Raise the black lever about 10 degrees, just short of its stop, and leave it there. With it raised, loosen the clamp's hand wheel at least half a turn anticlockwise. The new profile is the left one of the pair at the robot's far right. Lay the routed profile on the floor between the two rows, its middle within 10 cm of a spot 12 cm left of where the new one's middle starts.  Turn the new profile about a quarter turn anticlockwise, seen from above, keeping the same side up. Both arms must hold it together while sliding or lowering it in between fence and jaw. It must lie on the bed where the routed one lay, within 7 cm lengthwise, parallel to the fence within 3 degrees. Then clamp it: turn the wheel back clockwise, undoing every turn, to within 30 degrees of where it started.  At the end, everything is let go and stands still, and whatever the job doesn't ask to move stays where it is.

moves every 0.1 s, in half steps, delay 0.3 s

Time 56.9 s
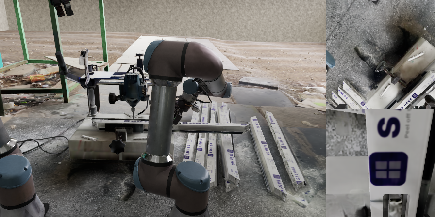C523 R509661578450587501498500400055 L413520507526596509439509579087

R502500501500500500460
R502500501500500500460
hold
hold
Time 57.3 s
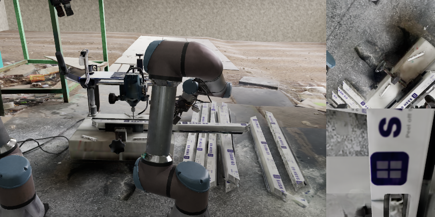C523 R509661578450587501498500400041 L413520507526596509439509579087

R506500501
R511498501
R522498500
R531498500
R540500500
R543500499
R546500498
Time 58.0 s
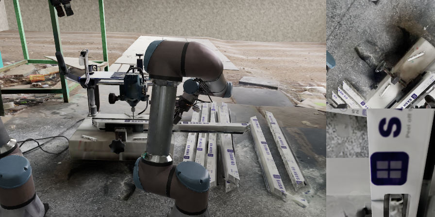C523 R511661578450587501498500400041 L413520507526596509439509579087

R547502499
R547502499
R550502498
R550502498
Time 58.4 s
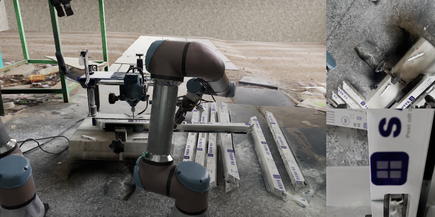C523 R516660578450587501498500400041 L413520507526596509439509579087

R550500498
R550500498
R547500499
R547502499
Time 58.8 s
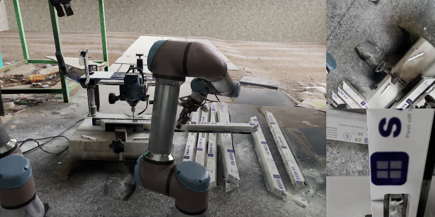C523 R522661578450587501498500400041 L413520507526596509439509579087

R547502499
R547502499
R549502500
R549502500
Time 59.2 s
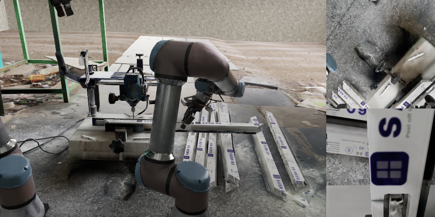C523 R527660578450587501498500400041 L413520507526596509439509579087

R549502500
R549502500
R547502499
R547500499
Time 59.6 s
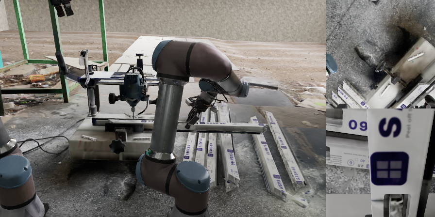C523 R534660578450587501498500400041 L413520507526596509439509579087

R547500499
R547500499
R548502497
R548502497
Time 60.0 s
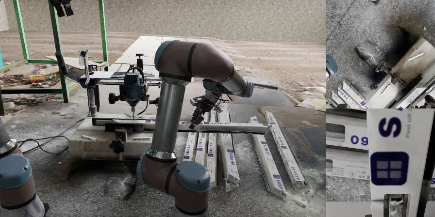C523 R540660578450587501498500400041 L413520507526596509439509579087

R550502498
R550502498
R547502499
R547502499
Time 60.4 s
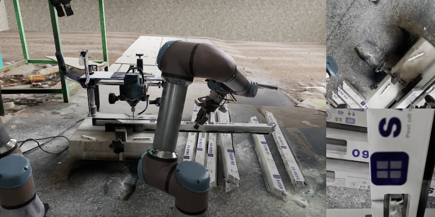C523 R545660577450587501498500400041 L413520507526596509439509579087

R547502499
R547502499
R549502500
R549502500
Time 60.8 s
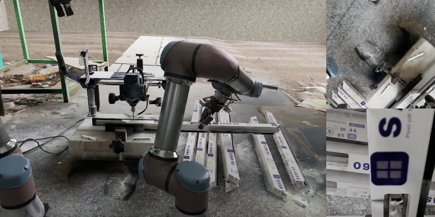C523 R551660577450587501498500400041 L413520507526596509439509579087

R549502500
R549500500
R547500499
R547500499
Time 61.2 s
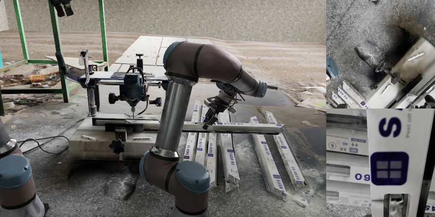C523 R556661577450587501498500400041 L413520507526596509439509579087

R547502499
R547502499
R548502497
R548502497
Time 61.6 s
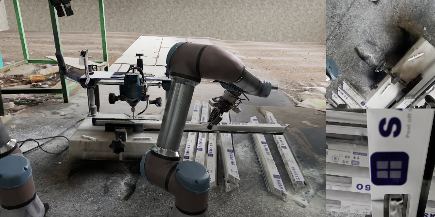C523 R562660577450587501498500400041 L413520507526596509439509579087

R550502498
R550502498
R547502499
R547500499
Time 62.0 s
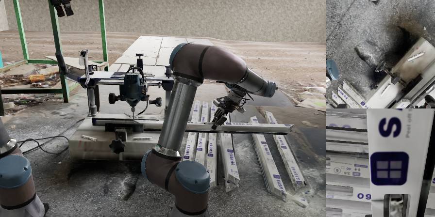C523 R568660577450587501498500400041 L413520507526596509439509579087

R547500499
R547500499
R549500500
R549498500
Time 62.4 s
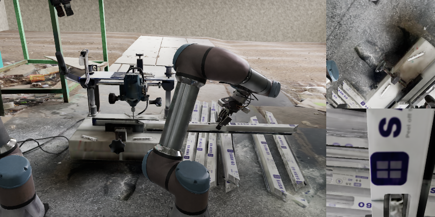C523 R575660577450587501498500400041 L413520507526596509439509579087

R549498500
R550498498
R546498498
R572474498
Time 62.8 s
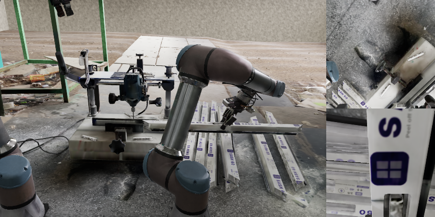C523 R580660577450587501498500400041 L413520507526596509439509579087

R599448498
R626424498
R645408496
R647404493500514500490
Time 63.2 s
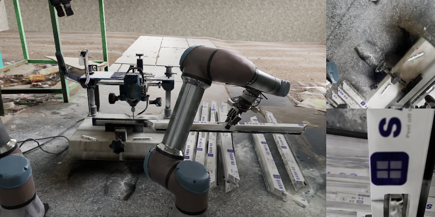C523 R587659577450587501498500400041 L413520507526596509439509579087

R644404489500528500490
R634410487500544500490
R625416487500556500490
R602434488499558502490
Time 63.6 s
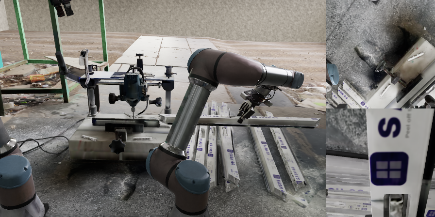C523 R605647576450587502496500400041 L413520507526596509439509579087

R583450490499558502490
R562464493500550500490
R538482499500554500490
R519500503500556500490
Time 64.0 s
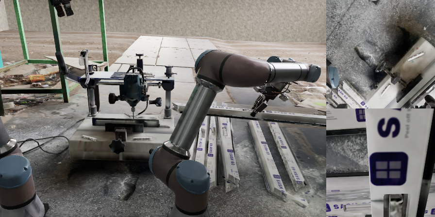C523 R619638575451586513474499404041 L413520507526596509439509579087

R504516506500562500490
R496524509500564500490
R491530509502566501490
R491532509502568501490
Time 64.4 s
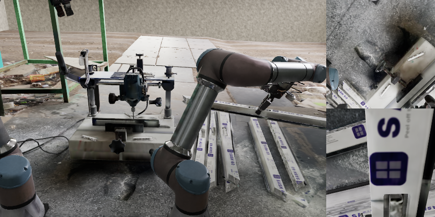C523 R624636575455587522455499411041 L413520507526596509439509579087

R489534508502568501490
R489534508500568500490
R489532508501568498490
R489532508501568498490
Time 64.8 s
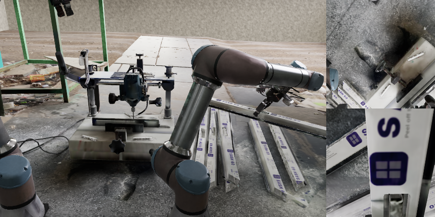C523 R623641576464587535430499428041 L413520507526596509439509579087

R490524506501552498490
R489522508502548501490
R490520506502546501490
R492520507502542501490
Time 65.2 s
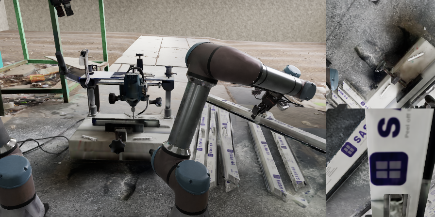C523 R622645577475587543413500451041 L413520507526596509439509579087

R493520505500542500490
R493518505500540500490
R493518505500538500490
R493516505501534498490
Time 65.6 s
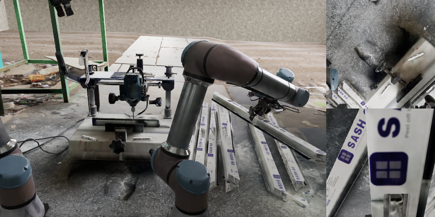C523 R622647577482587547406500466041 L413520507526596509439509579087

R494514504501532498490
R494514504501528498490
R494512504500526500490
R496510504500524500490
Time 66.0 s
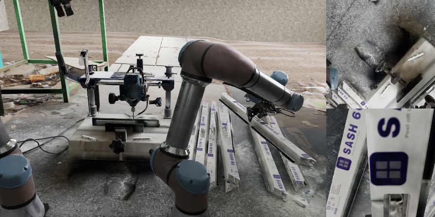C523 R621649578490587549402499481041 L413520507526596509439509579087

R496510503500522500490
R496508503500520500490
R496506503500516500490
R496506503501516498490
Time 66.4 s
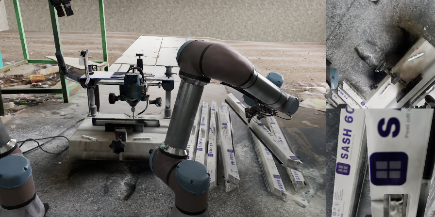C523 R621651578496587549400500492041 L413520507526596509439509579087

R496506503501514498490
R495506502501514498490
R495506502500514500490
R495506502500514500490
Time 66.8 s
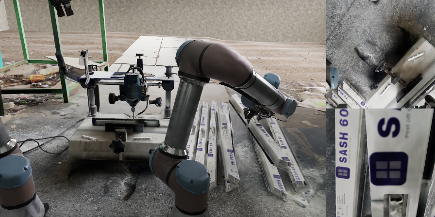C523 R620652578500587549400500501041 L413520507526596509439509579087

R496506503500516500490
R496506503500516500490
R496506503501516498490
R496506503501516498490
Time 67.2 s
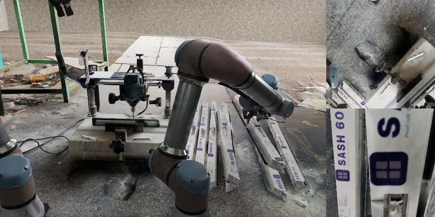C523 R620653579503587549400500506041 L413520507526596509439509579087

R497504501503512499490
R497502501502508501490
hold
hold
